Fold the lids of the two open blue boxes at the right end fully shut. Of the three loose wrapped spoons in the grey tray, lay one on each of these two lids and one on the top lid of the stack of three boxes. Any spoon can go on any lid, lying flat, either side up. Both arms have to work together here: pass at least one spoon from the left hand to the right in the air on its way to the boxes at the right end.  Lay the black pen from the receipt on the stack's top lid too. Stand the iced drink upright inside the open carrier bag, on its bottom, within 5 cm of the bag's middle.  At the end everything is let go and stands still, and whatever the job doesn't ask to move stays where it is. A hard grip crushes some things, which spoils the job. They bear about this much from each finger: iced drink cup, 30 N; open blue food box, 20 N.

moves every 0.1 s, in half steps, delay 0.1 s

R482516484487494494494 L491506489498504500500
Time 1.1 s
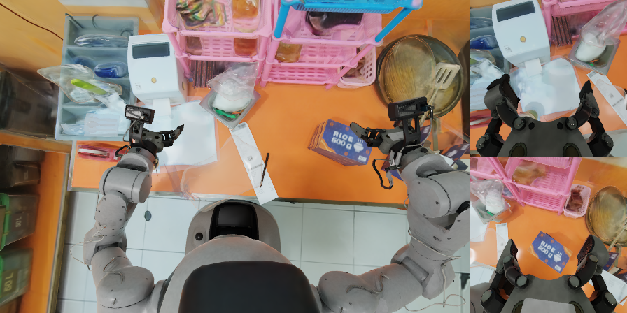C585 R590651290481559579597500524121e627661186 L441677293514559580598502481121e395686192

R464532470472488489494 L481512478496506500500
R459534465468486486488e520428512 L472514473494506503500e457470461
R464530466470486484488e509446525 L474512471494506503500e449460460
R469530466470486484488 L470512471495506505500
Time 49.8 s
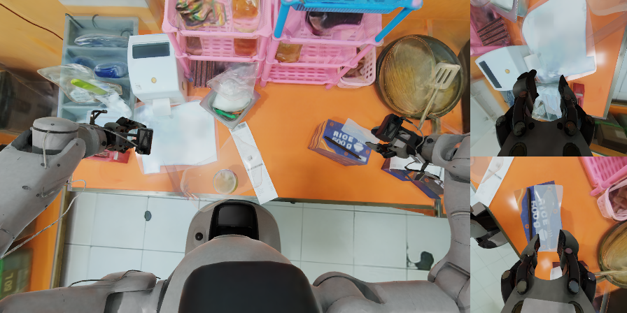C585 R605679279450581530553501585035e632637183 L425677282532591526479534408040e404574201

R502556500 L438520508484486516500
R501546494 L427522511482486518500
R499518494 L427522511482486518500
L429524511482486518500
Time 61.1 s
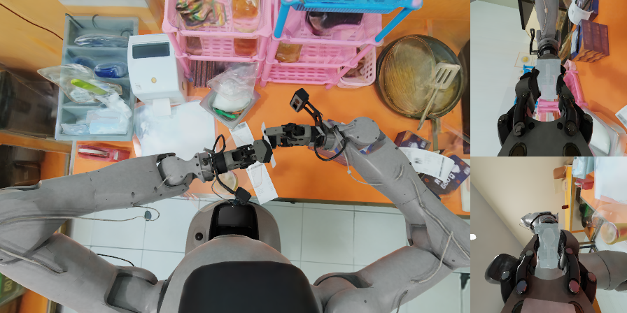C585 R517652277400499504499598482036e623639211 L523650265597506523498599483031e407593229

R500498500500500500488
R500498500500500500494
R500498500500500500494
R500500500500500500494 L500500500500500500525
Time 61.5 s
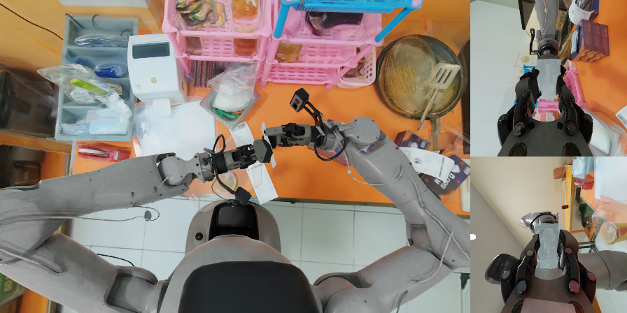C585 R517652277400499504499598482035e623639211 L523650265597506523498599483031e407594229

R500500500500500500504 L498502500500500500525
L498500500500500500516
hold
hold
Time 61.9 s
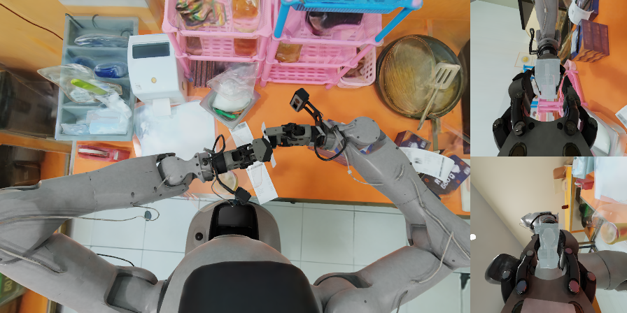C585 R517652277400500504499598482035e623638210 L523650265597506523498599483055e406594228

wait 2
R530504500499502494500 L471500496498500502495
R561506500499504488500 L441502493497498504495
R571508505500506486500 L433502494
R571510503500506482500 L436508500493492507500
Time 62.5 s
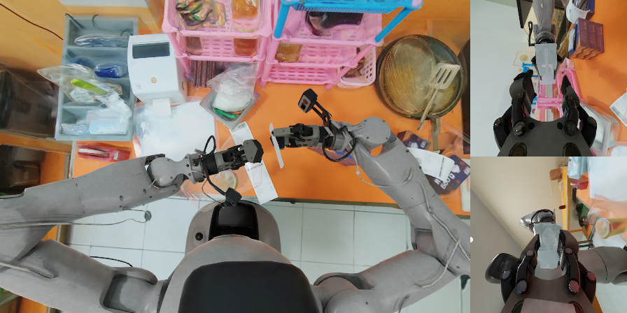C585 R525652276400505505504598481035e625638207 L515651264597508524496598482051e401593223

R572510499498506480500 L433514508485488512500e444502442
R570506499499508480500 L435510510487488512500e448504442
R570508499499508480500e515504462 L435510514487488512500
R572508497499506480500e512506464 L435514514486488514500
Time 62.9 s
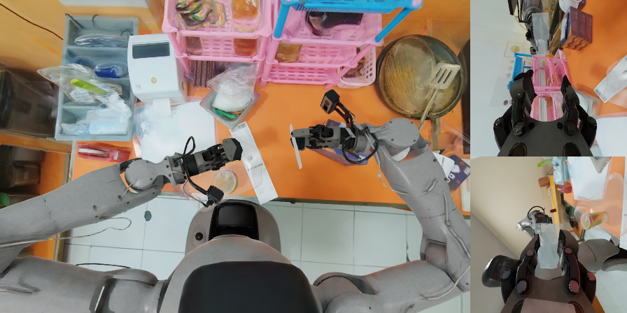C585 R538655276402520508518596480035e628636199 L502654266594519530489595472050e391593213

R570508499500506482500 L436512516486486514500
R570508499500508482500 L436514516486486514500
R572506499499508480500 L434514516486486514500
R572506497499508480500 L436514516486486514500
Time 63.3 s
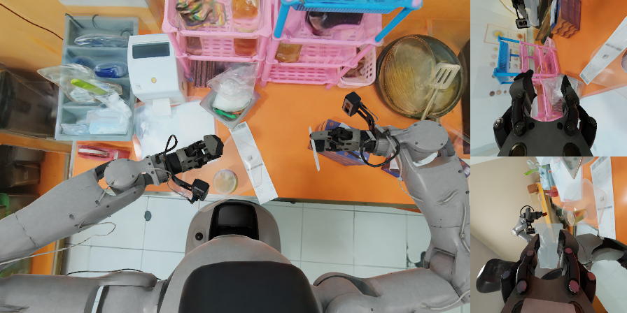C585 R553657275407534512531592478035e630636193 L488659268588533535482590459050e385592202

R570504499499506480500 L434512518486486514500
R572506497499506480500 L432514519486486514500e487500461
R570504499500508482500 L434514518488486514500e490500467
R570504499500508482500 L434512518488486514500
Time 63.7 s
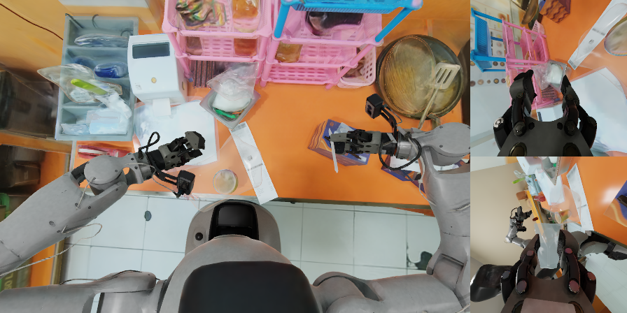C585 R567659274414548515544586475035e631636188 L474663271580547538477582447050e383591194

R570506497499506480500 L432514519486486516500
R568506497499506480500 L434516520486488516500
R568506499499508480500 L434516518486488516500
R570506499499508480500 L430518519484486516500
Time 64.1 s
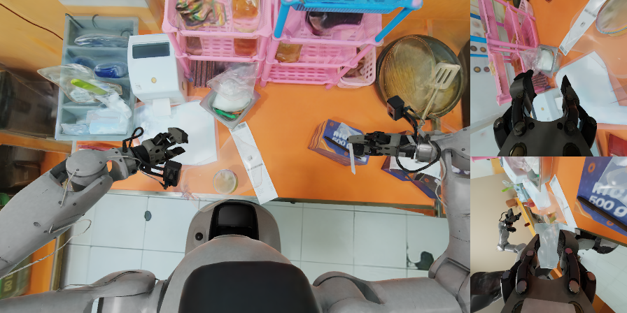C585 R581661274423561518556579473035e632635186 L461667274570560539474572436050e384588190

R568506499500506482500 L434516518486486516500
R569508501500506482500 L434516518486486516500e506492499
R571510501499506480500 L432518519484486516500e507494505
R569508501499506480500 L434516520486486516500
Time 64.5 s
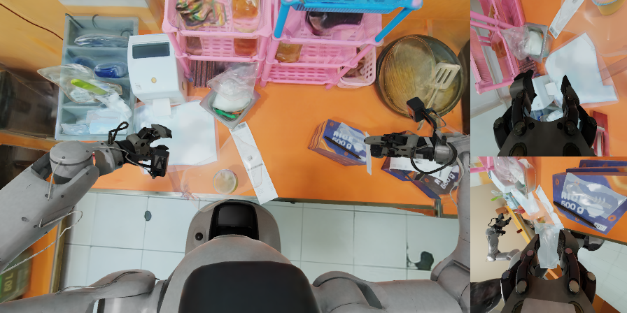C585 R595664273433571521565570469035e632633185 L447670278559572537473560425050e387585190

R573504505501506478500 L432518521486488516500
R573508507501508476500 L430520521484488516500
R567510506499506478500 L434520520484486516500
R565514506498504480500 L436518520484486516500
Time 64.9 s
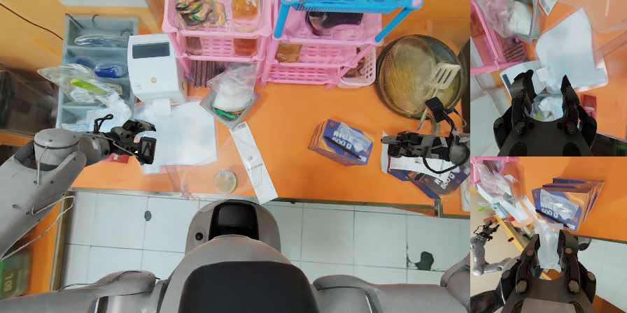C585 R609667274446581524573559466035e631627184 L433674281547582533475548416050e390583193

R572518509497506478500 L434518520484488518500
R567518508497506478500 L436516522486488516500e512500533
R565522508497506478500 L436516522486488516500e515502536
R568524512499506478500 L435518524484486516500
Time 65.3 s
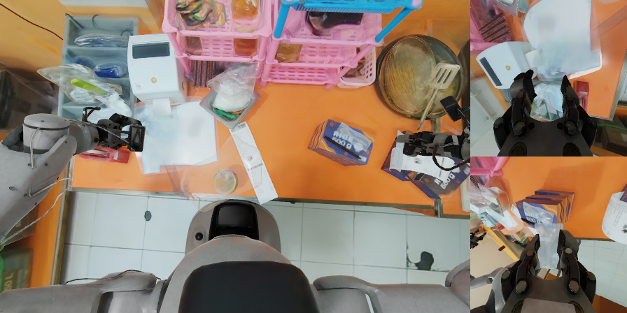C585 R623670276460588525580547463035e630623186 L419678285534590527478535409050e393582200

R566526512498508480500 L437518524484488516500
R566526512498508480500e491474521 L437518524484488516500
R568526512497506478500e489472524 L435518524484488516500e542502559
R568522512497506476500 L437518524486488516500e548504562
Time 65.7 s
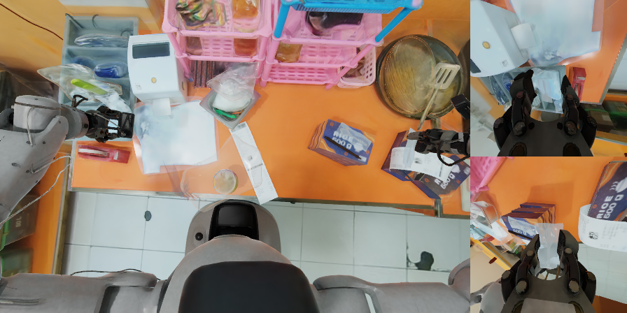C585 R636675279474593526584535458034e629620189 L406681290522596518484522404050e398583209

R566522512497506478500 L432520521484488518500
R566526510495506478500 L432520521482488518500
R568526510495506478500 L436520522484488518500
R568526512497506478500 L442520523484488516500e545536567
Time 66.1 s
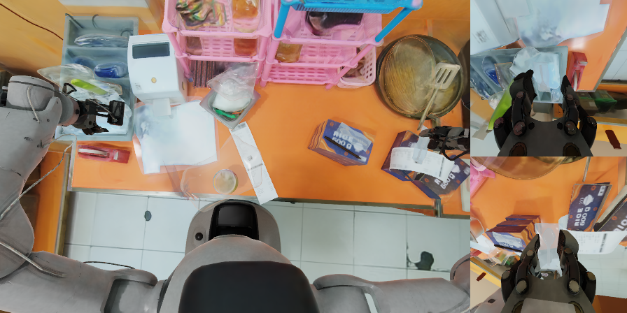C585 R650679282490596526586522454034e627617194 L392684294509599508492508401050e405587221

R564528510497506478500 L442526521487490512500e540544565
R559530507495506478500 L434534520490492513500
R553534505495506478500 L437544516493496509500
R549536506497504478500 L448550519
